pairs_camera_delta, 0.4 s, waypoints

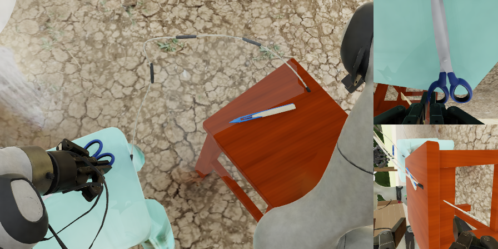R 345 -82 1208, -71 67 20, 35 9 93, 72. L -165 84 1110, 51 0 86, -54 -77 33, 7. Camera 1432, 0 -38 -93

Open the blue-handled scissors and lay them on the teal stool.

R: position x=+1 y=-2 z=+0 rotation rx=-0.4 ry=-0.2 rz=+0.2 grip=-1 | L: position x=-4 y=-2 z=+2 rotation rx=-0.4 ry=-0.6 rz=+0.5 grip=-7
